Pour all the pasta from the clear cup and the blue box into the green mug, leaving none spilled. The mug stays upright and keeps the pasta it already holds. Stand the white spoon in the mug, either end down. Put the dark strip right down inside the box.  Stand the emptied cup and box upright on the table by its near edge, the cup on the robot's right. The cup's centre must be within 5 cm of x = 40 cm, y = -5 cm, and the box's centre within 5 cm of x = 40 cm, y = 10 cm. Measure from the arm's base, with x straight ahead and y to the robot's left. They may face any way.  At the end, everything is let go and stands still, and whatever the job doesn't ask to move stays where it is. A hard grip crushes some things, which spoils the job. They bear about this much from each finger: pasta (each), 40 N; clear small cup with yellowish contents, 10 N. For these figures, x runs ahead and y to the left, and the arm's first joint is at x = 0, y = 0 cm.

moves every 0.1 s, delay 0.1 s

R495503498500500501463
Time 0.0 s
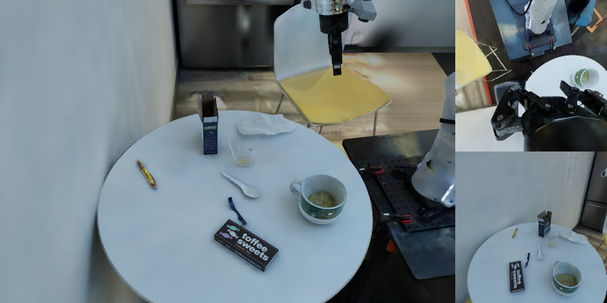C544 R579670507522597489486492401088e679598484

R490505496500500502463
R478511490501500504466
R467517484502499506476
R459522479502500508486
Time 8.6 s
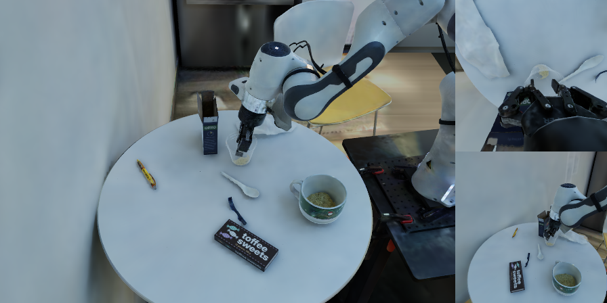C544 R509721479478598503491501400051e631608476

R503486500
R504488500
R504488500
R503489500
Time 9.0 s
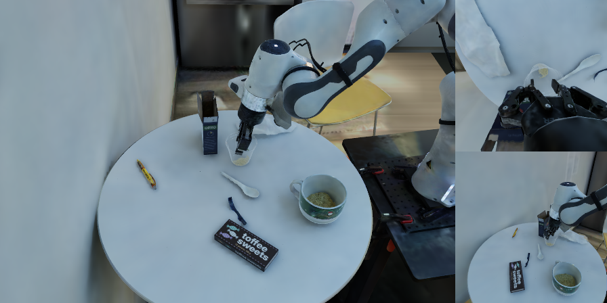C544 R509720478479598503491501400051e632608476

R502492500
R501496501
hold
R500502500
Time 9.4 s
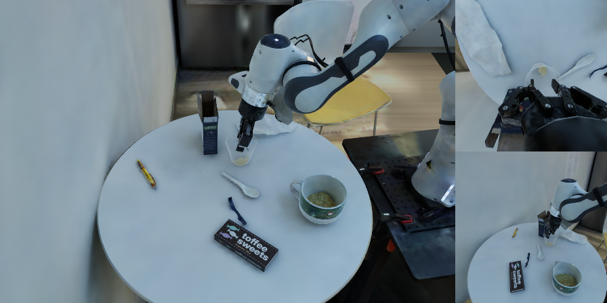C544 R510717479480598502491500400051e633607476

R500503500
R500503499
R499503499
R499503500
R499503500
R499502501
hold
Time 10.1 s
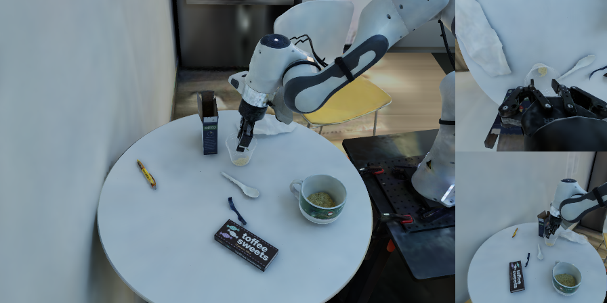C544 R510717478480598502492500400051e633607476

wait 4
R499497500
R499494500
R499487500
R499479499
R500475499
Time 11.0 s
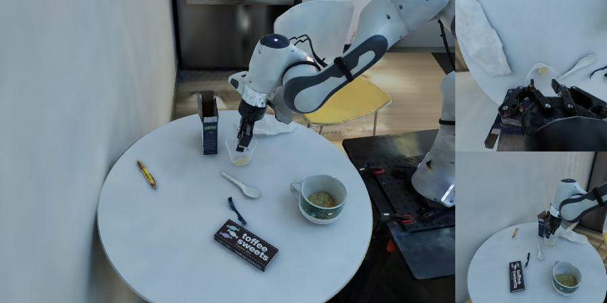C544 R510716479480598502492500400051e633607476

R502474500
R504480500
R504486500
R505494501
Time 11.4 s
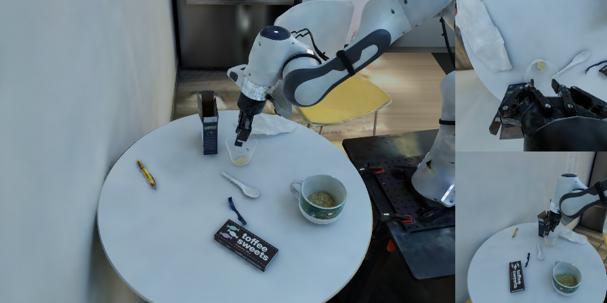C544 R509711478479598502492500400051e635606476

R505500501
R505501501
R504501501
R504501501
R504501501
R504501501
R504501501
R504501501
R503500501
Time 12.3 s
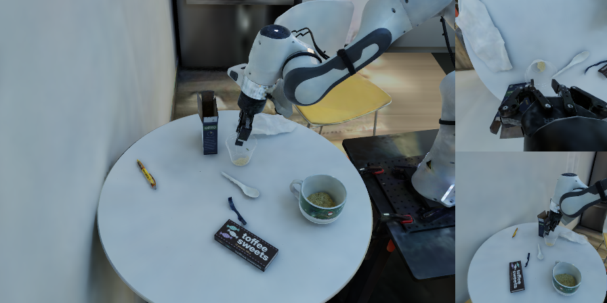C544 R509711478479598502492500400051e635606477

R502500501
R502499501
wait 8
R501503501
R500508502
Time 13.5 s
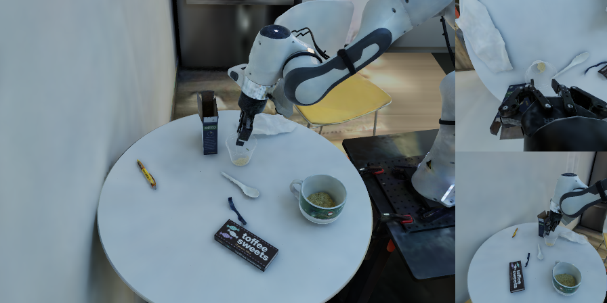C544 R510711478480598502492500400051e635606477

R500517502
R498522502
R495524502
R493524501
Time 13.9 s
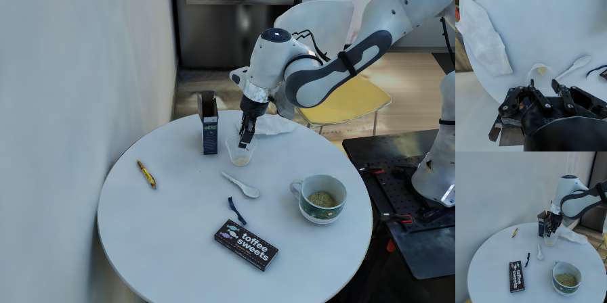C544 R512714479481598502492500400051e635606476

R491522501
R491518501
R490515501
R491514500
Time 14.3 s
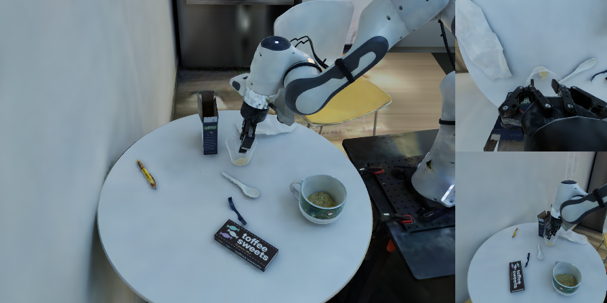C544 R512719479482598502492501400051e633607476

R491512500499501504500
R491511500499501506500
R492509500499501505500
R493508500499501503500
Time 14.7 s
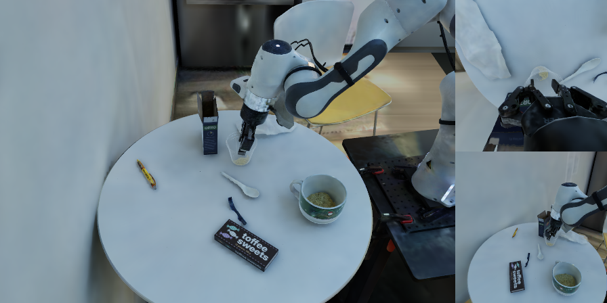C544 R511721479479598503492501400051e632607476

R495507500499501498500
R495507500499501494500
R495507500499501495500
R493507500499501496500
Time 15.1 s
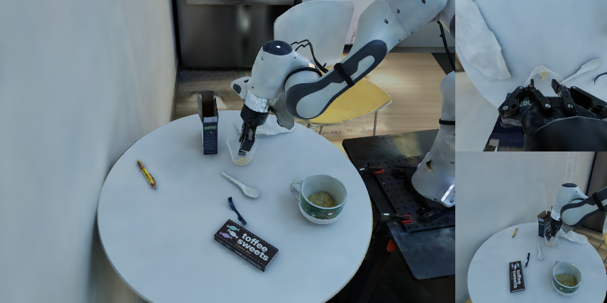C544 R512721479480598503492501400051e632607476

R490508500499501500500
R490508500499501502500
R490509500
R490510500
R490510500
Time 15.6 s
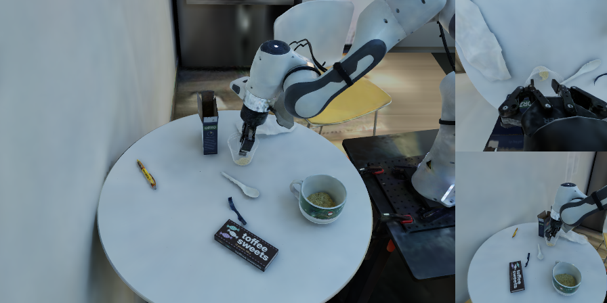C544 R512721479482598503492501400051e632608476

R491509500
R491509500
R491509500
R491509500
R492509500
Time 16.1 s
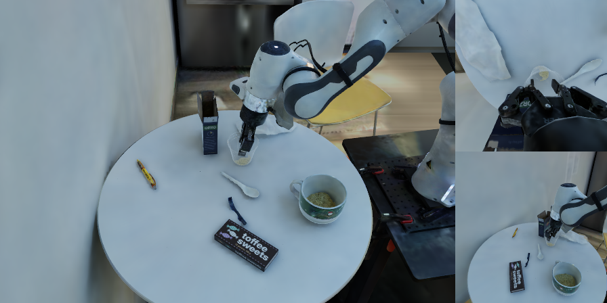C544 R511722479481598503492501400051e632608476

R494508499
R496507499
R497506499
R498506499
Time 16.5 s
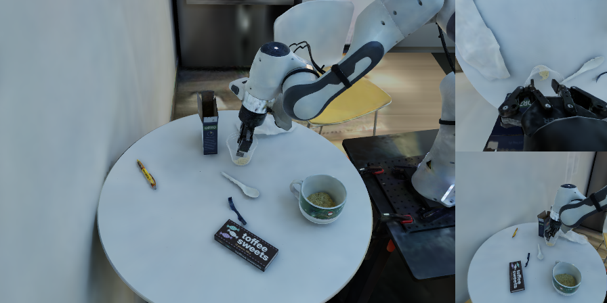C544 R510722479479598502491500400051e631608476

R498506499
R499506499
R499506499
R499506499
R499506499
R499505499
R499505499
R499506499
R499506499
R499502499
R499498499
R499488499
R500478498
R505461495499500496500
R510445491499501494500
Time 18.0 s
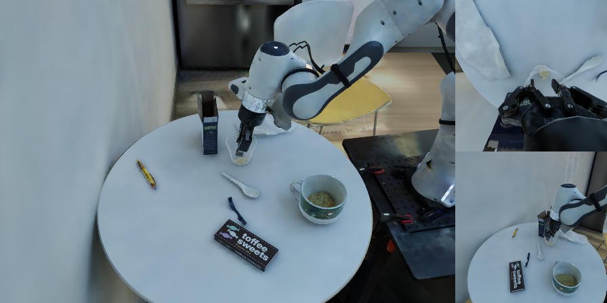C544 R510722479479598502491500400051e631608476

R521432484498503490500
R531424477497504488500
R543426468497505486500
R536445473498504490500
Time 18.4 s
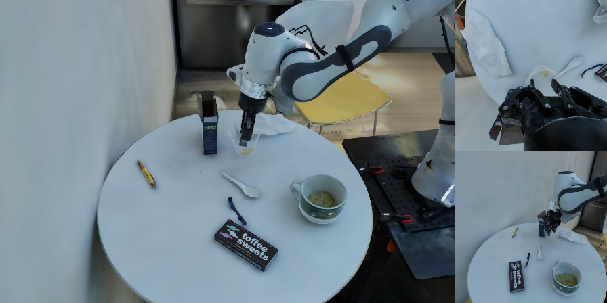C544 R514708476489599500489499401051e635606476

R541450469498504489500
R542460471498505489500
R545463469498505488500
R545463468498505489500
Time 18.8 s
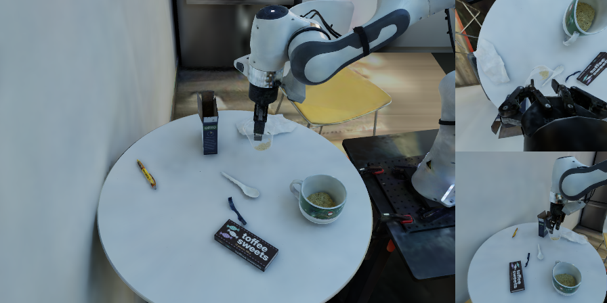C544 R523697468500600498486498401051e641603476

R535469476498504492500
R536471476498504492500
R539472476498504491500
R544471472498505490500
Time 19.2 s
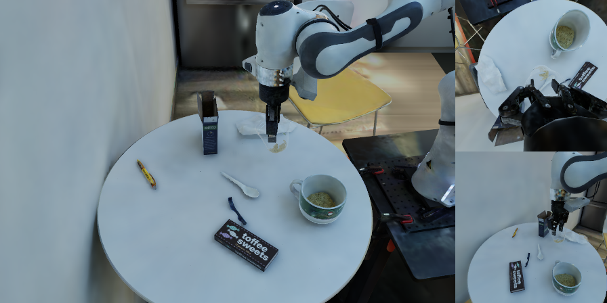C544 R532691460509600496483497401051e644602475

R536473477499504493500
R538474475499504493500
R541476474499504492500
R547476471499505490500
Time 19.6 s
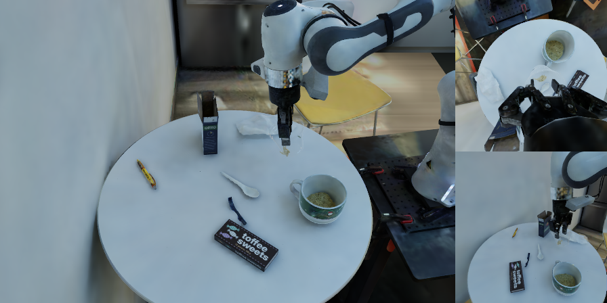C544 R540688453516598494480497402051e647601475

R539479477499504492500
R541481477499504492500
R544483476499504492500
R550484473499505490500
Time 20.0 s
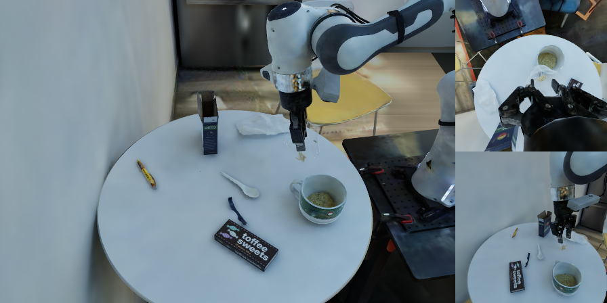C544 R549686445524597491478497403051e649601474

R543486478500504492500
R544488478500504492500
R546491477499505492500
R551493474499505490500
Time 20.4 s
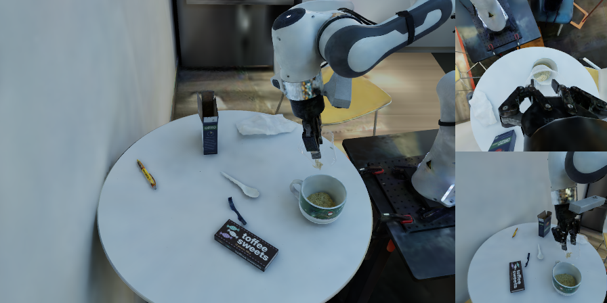C544 R557685438532594489475497403051e651601474

R544492480500504493500
R544497481500504492500
R544501480500504492500
R546505480499505491500
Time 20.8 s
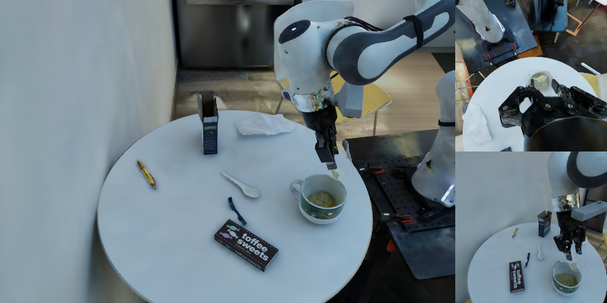C544 R566687430539591486472497404051e652600473

R539502485500504493500
R534503488500504493500
R529502490500504495500
R527502491500504495500
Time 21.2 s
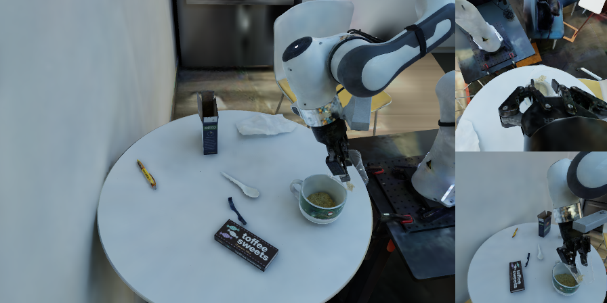C544 R574692425546587484470498405051e653600473

R524502492500503496500
R521501492501503497500
R517499493501502498500
R514498494
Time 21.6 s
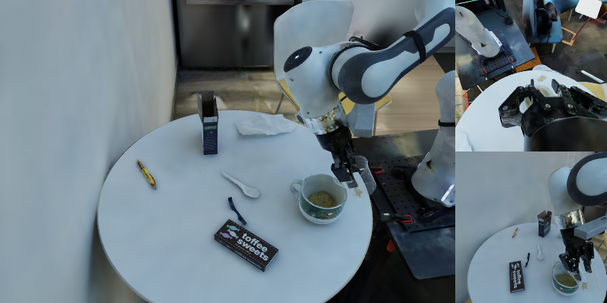C544 R579695423550585482468499405051e653600473

R512499494501502499500
R511500494501503499500
R511501494501503498500
R510499495501503498500
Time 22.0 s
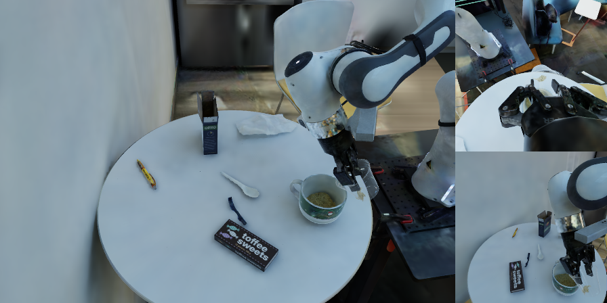C544 R580697422551584482468499405051e653600472

R509497496
R508495496
R507493497
R507492497
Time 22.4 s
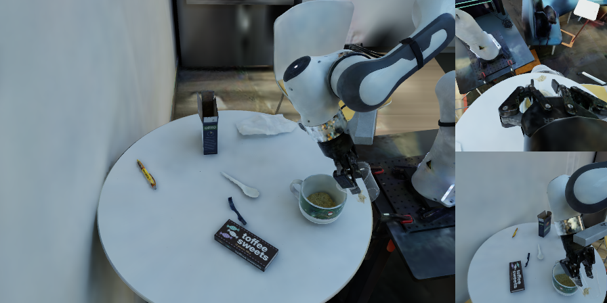C544 R581698422552583481467499406051e652600472

R507492497
R507492498
R506492499
R506494500
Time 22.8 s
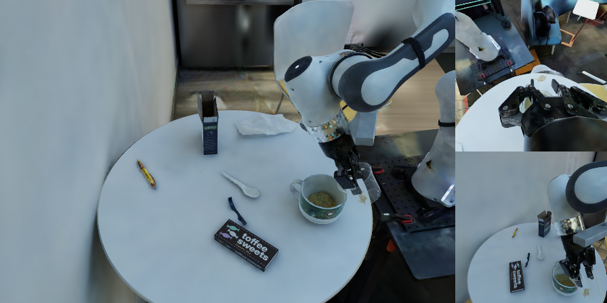C544 R581697421552583481466500406051e652600472

R505496502
R504499502
R502500502
hold
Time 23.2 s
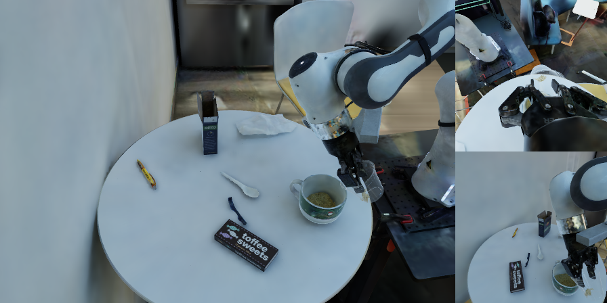C544 R583696421551584481465500406051e654600473

hold
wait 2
R498501500499499498500
R498501501499499497500
R496502501497499493500
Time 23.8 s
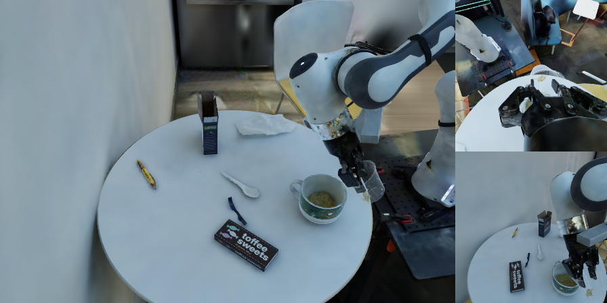C544 R583696421552583481465501406051e654600473

R493502501496500490500
R489503502494499485500
R486503502492499483500
R484504502491498481500
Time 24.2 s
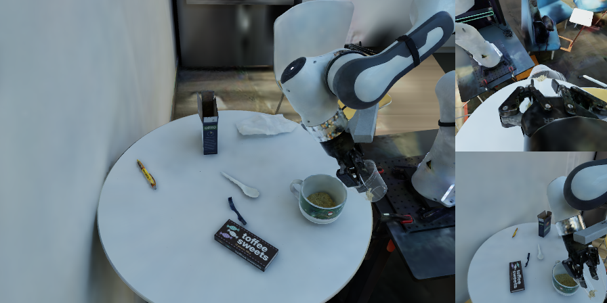C544 R584696421560577478464501407051e649601472

R482505501491498480500
R482504501491498480500
R481504501491498480500
R481502501491498480500
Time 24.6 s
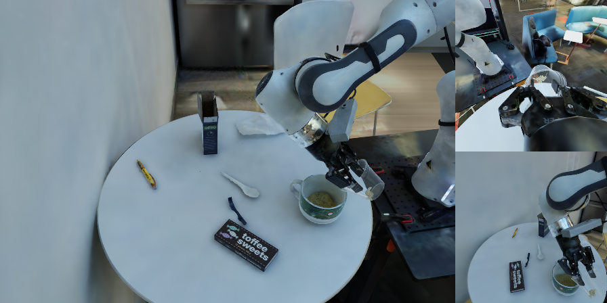C544 R582697422574562472464501407051e636606470

R481501502491498480500
R481500502492498480500
R481499502492498481500
R481498502492498482500
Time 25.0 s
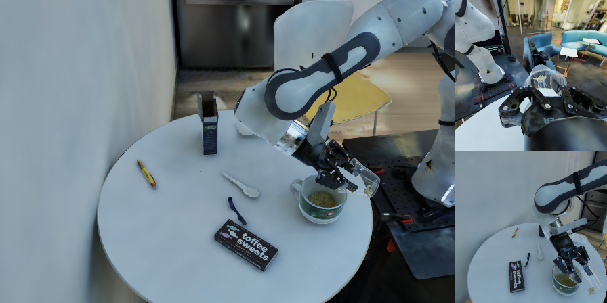C544 R580696423585543468464501407051e623614469

R482498501492498483500
R483498501493499483500
R484498501493499484500
R485498501494499484500
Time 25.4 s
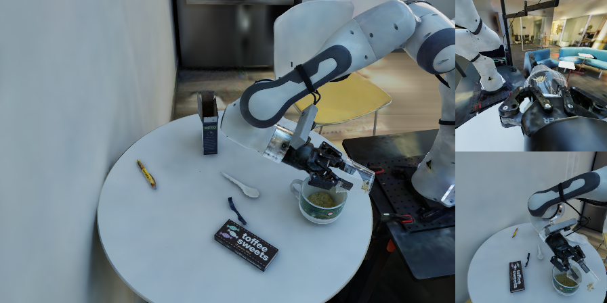C544 R577695424591524466465500406051e613623470

R485498501494499483500
R485498501495499483500
R485499500495499483500
R486500500496499485500
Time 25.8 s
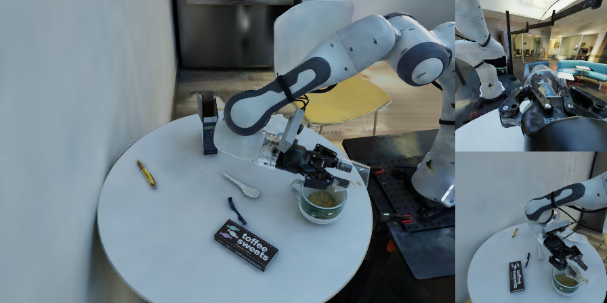C544 R575693425594506465465499406051e605632470

R486500500497499486500
R488500500498499489500
R489500500499500492500
R491501499500500495500
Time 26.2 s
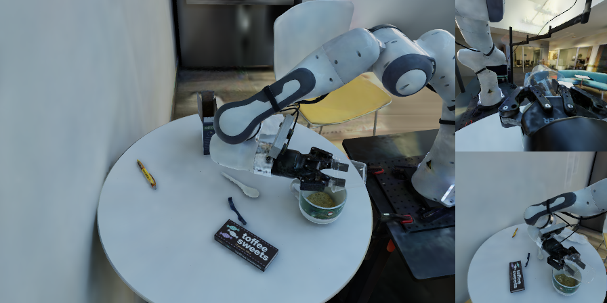C544 R573693425594492466465498406051e600639472

R493501499
R494500498
R495500498
R496500498
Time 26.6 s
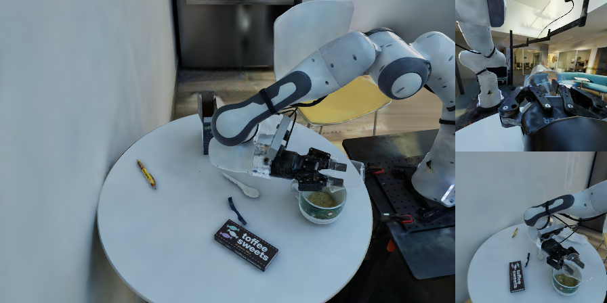C544 R572693426593489466465498406051e599642472

R496501498
R497502499
R498502500
hold
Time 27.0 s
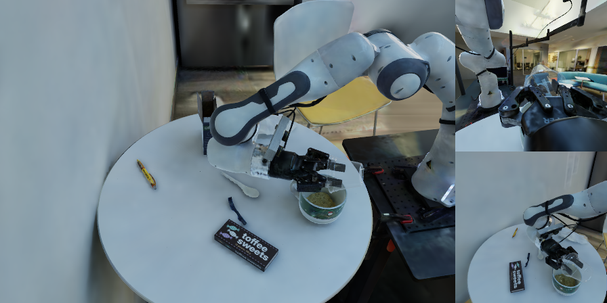C544 R571693425593489466465500406051e598642472

hold
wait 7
R501495500
R501490500
R501480503502502503500
